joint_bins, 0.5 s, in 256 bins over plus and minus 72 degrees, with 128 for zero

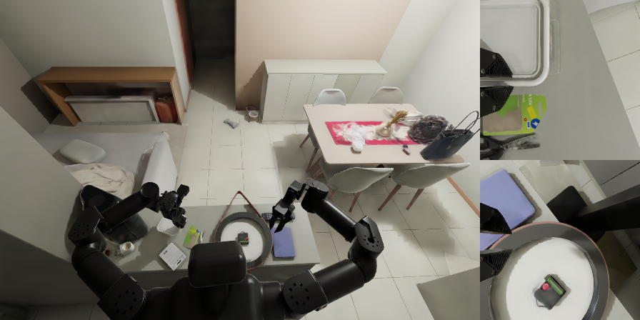R joints -91 -72 96 -103 -20 -22 90, 331 -261 141, -33 27 -91, 64 77 0, 19. L joints -90 55 -95 -99 158 64 71, 390 220 81, -1 0 -100, -34 -94 0, 11. Camera -75 -50 1149, 65 -4 -76, -4 -100 2

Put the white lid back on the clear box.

128 128 128 128 128 128 128 46 128 125 128 133 127 129 127 0
